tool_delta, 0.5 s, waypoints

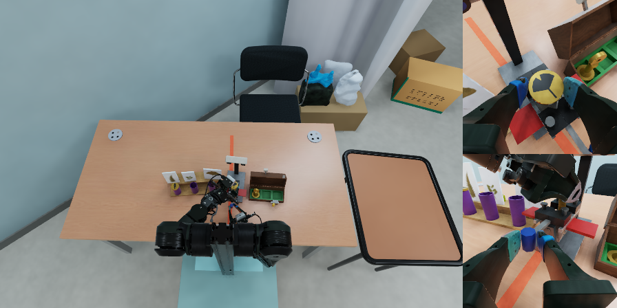R -11 1236 420, -44 -1 90, 90 0 44, 18. L -3 1201 517, 54 53 66, 76 4 -65, 40. Camera 1311, -1 87 50, 100 1 0

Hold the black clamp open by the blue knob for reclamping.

R500506508500500500482 L497499500500499500515
